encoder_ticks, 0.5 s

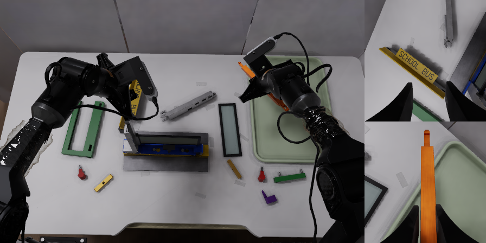R joints 14 110 -81 -11 36 -17, 473 -216 150, 49 2 -87, 55 -79 29, 14. L joints -22 98 -85 -6 56 46, 388 132 241, 35 -25 -90, -87 -44 -22, 31. Camera 32 2 929, 37 0 -93, 2 -100 1
2208,3303,1125,1924,2458,1851,14,1802,3161,1081,1978,2690,2574,31

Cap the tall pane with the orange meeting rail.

2296,3305,1066,2028,2576,1700,0,1873,3118,1179,2052,2559,2450,49
